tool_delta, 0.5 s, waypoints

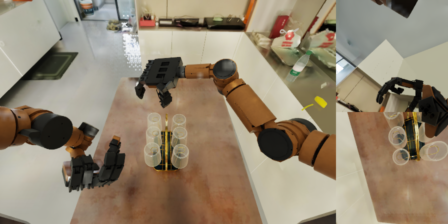R -36 496 522, 16 99 -1, 56 -10 -82, 106, tips -92 -60 160, -144 -171 148, -121 -194 146, -38 -90 42, -19 -109 36. L -177 466 274, 42 -59 69, 5 -74 -67, 106, tips -93 59 160, -144 173 147, -120 195 145, -37 90 42, -19 109 34. Base. Head 0 49. Camera 799, 1 74 67, 100 -2 0

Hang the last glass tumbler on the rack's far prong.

done
